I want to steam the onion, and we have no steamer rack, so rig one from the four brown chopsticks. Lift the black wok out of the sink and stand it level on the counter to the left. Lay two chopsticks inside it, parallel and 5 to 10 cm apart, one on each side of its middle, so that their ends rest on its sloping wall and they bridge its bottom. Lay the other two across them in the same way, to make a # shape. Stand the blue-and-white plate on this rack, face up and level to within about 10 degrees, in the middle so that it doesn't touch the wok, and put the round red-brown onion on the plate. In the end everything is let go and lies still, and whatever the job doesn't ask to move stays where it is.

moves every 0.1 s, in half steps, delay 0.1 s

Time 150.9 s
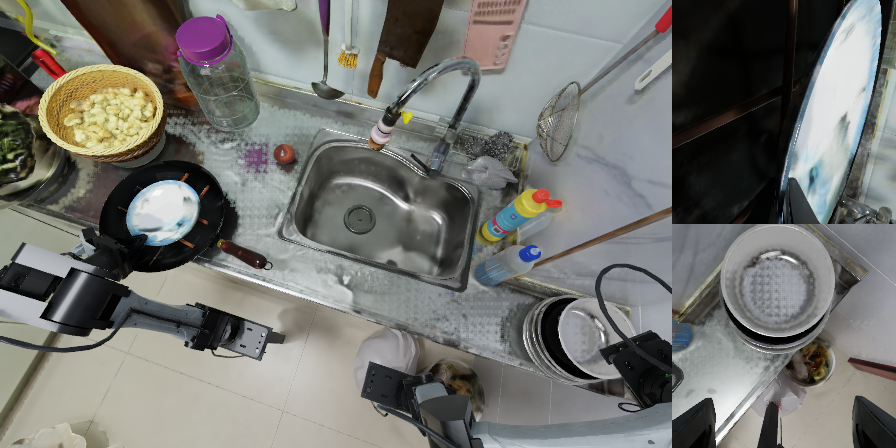C569 R610624243544589514540495408068 L377686314539549578516413547005

L500500500500500500496
hold
hold
hold
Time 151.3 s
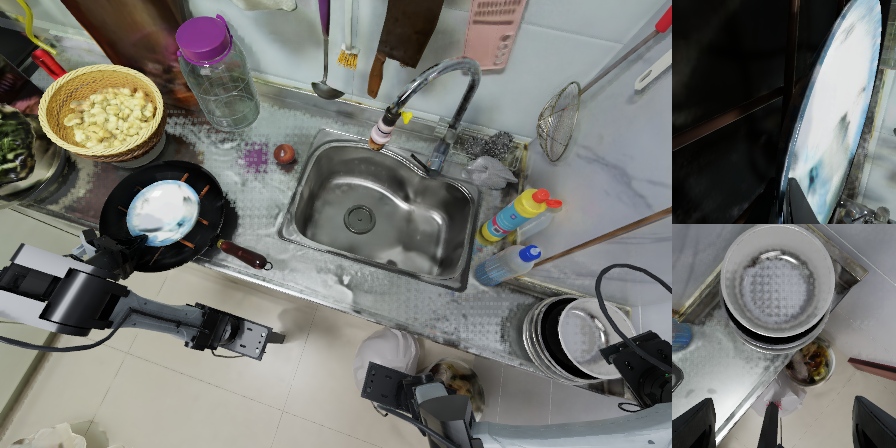C569 R610624243544589514540495408068 L377687314538548579516412546005

L497502499499500503520
L497502499499500503520
L497504499499500503514
L498508494495502504500
L498508494494502502500
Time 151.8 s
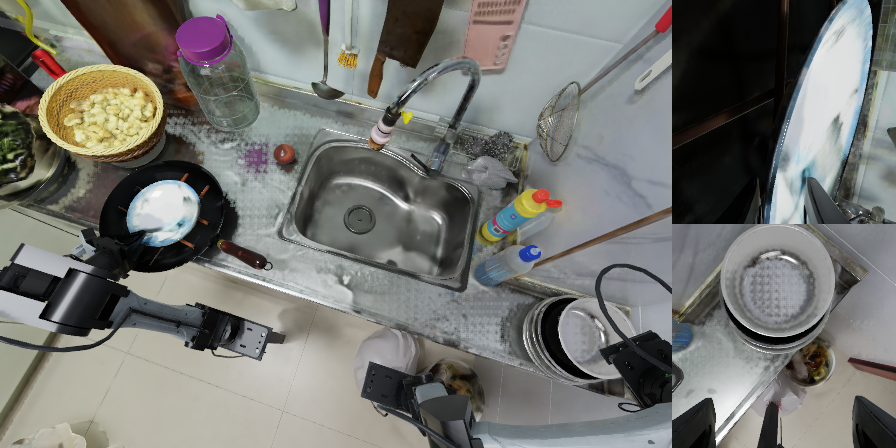C569 R610624243544589514540495408068 L377686314538546580515411544023

L498508494495502504500
L491498480495502504500
L483488468494502502500
L470474455498502507500
L459470453500504513500
L477466470499512515500
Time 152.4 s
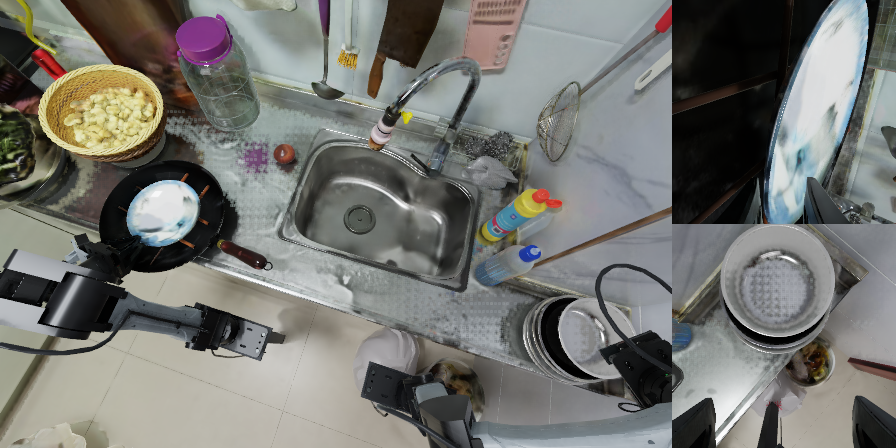C569 R610624243544589514540495408068 L376682309539547580510412546023

L496462489496522518500
L534464527488540527509
L562466553482554535509
L592468581480568542512
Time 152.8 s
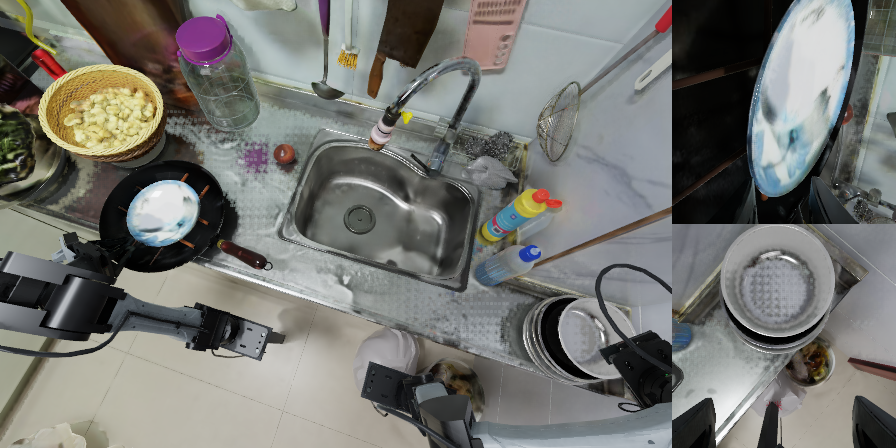C569 R610624243544589514540495408068 L377677309544552573520415548030

L601474587479570545508
L604486590480568547511
L600492591482566548508
L599496594487564549511
